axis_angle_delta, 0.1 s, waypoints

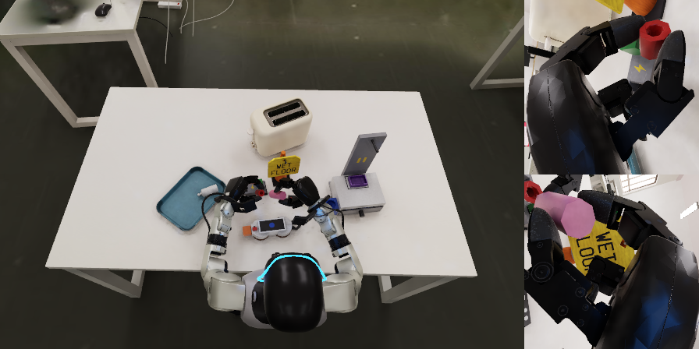R 326 -2 132, 16 79 -60, 58 42 70, 27, tips 5 67 131, 3 103 127, -40 45 61. L 366 63 67, 7 -80 -59, -90 20 -38, 23, tips -2 -72 130, -3 -99 133, -41 -42 56. Camera -120 48 1046, 50 1 -87, 1 -100 0

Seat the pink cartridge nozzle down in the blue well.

right position: 0.0 -1.0 0.8; rotation: 0.72 -0.65 0.24 1.2; gripper: 0.0
left position: -0.9 0.8 0.4; rotation: 0.94 -0.01 0.35 3.8; gripper: 0.0; index: 0.0 0.0 0.0
